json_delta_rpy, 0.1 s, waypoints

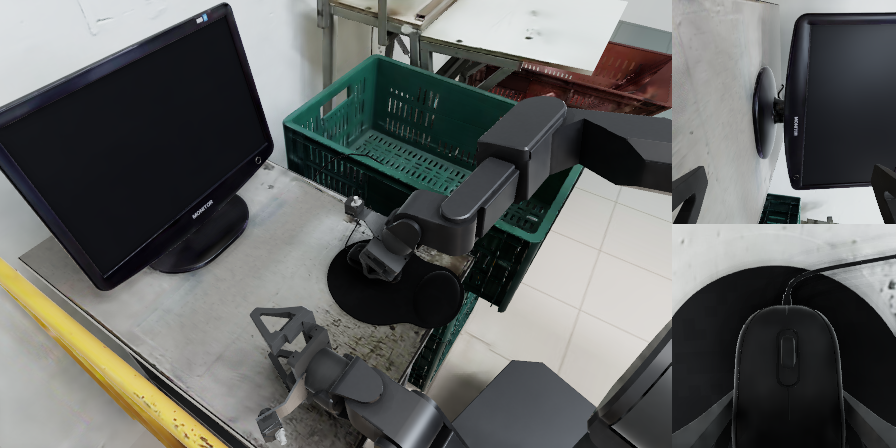R 418 139 40, 34 9 -94, 28 -96 1, 57. L 386 390 113, 96 24 -17, 16 4 99, 99. Camera 101 502 677, 51 -43 -75, -64 -77 0

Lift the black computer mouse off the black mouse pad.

{"right": {"position": {"x": 4.3, "y": -1.3, "z": 2.1}, "rotation": {"roll": 0.2, "pitch": 0.3, "yaw": 0.1}, "grip": 0.52}, "left": {"position": {"x": 0.1, "y": -0.1, "z": -0.2}, "rotation": {"roll": -0.2, "pitch": -0.1, "yaw": 0.0}, "grip": 1.00}}
